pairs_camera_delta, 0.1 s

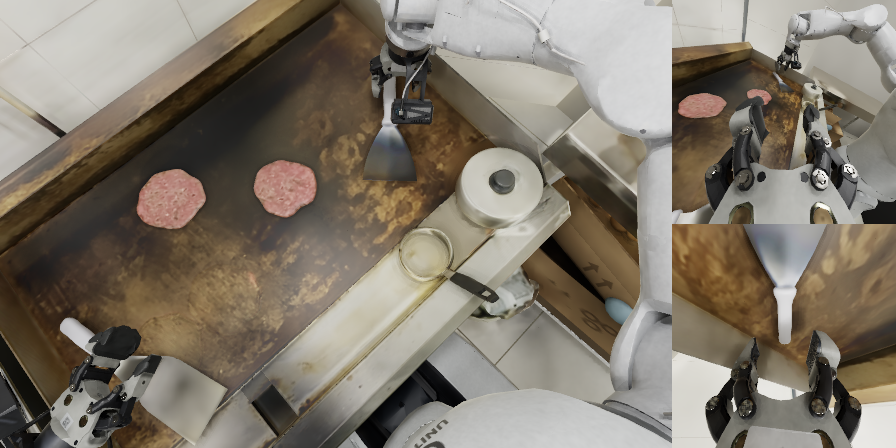R 116 -269 766, 1 20 98, -100 -2 1, 69. L -248 155 487, 55 -80 22, 77 40 -50, 49. Camera 752, 0 -25 -97

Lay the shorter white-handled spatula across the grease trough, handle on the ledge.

R: position x=-2 y=+1 z=+1 rotation rx=-0.2 ry=-0.1 rz=+0.1 grip=+1 | L: position x=+0 y=+0 z=+0 grip=+1
